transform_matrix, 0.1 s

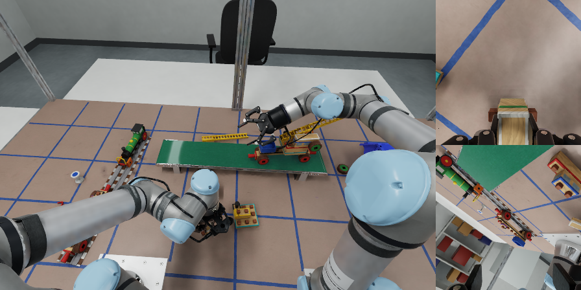R 490 -10 297, -26 85 -45, -72 -49 -49, 73. L 224 103 76, 0 0 -100, -64 77 0, 32. Camera -110 57 897, 67 3 -74, 6 -100 1
right matrix: 0.641 -0.721 -0.264 0.490 -0.198 -0.487 0.851 -0.010 -0.742 -0.493 -0.454 0.297; gripper: 0.073
left matrix: -0.772 -0.635 -0.003 0.224 -0.635 0.772 -0.002 0.103 0.003 0.000 -1.000 0.076; gripper: 0.032

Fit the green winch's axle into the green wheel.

right matrix: 0.521 -0.805 -0.284 0.491 -0.207 -0.442 0.873 -0.044 -0.828 -0.396 -0.397 0.301; gripper: 0.072
left matrix: -0.773 -0.634 -0.002 0.225 -0.634 0.773 -0.002 0.103 0.003 0.000 -1.000 0.076; gripper: 0.000
